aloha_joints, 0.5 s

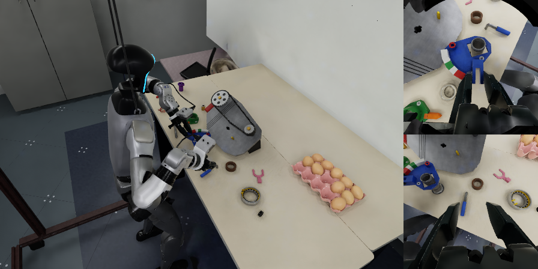R joints 10 -58 -43 -50 95 73 -15, 214 -183 109, 67 32 -67, 43 -90 -1, 47. L joints -52 60 -46 -43 -87 55 27, 212 29 66, 35 -59 -73, -85 -52 1, 20. Camera -68 -805 863, 28 68 -67, 93 -38 0
[-0.905, 1.041, -0.796, -0.747, -1.519, 0.954, 0.471, 0.24, 0.178, -1.013, -0.749, -0.872, 1.660, 1.268, -0.259, 0.57]

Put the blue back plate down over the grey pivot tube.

[-0.828, 1.012, -0.861, -0.705, -1.321, 0.898, 0.377, 0.00, 0.178, -1.013, -0.749, -0.872, 1.660, 1.268, -0.259, 0.59]
